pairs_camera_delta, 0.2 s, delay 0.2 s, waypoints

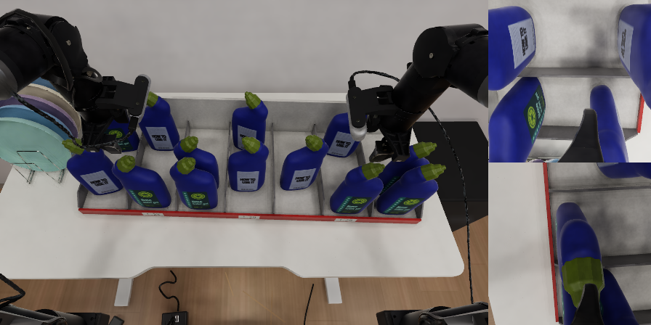R 248 -38 553, -2 45 89, 4 -89 46, 60. L -243 -55 556, 1 44 90, -2 90 -44, 62. Camera 725, 1 -51 -86

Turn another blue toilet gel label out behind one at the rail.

R: position x=+29 y=-102 z=+57 rotation rx=+5.8 ry=+3.8 rz=+7.9 grip=+1 | L: position x=+24 y=-104 z=+57 rotation rx=+4.1 ry=-0.3 rz=-0.4 grip=+1
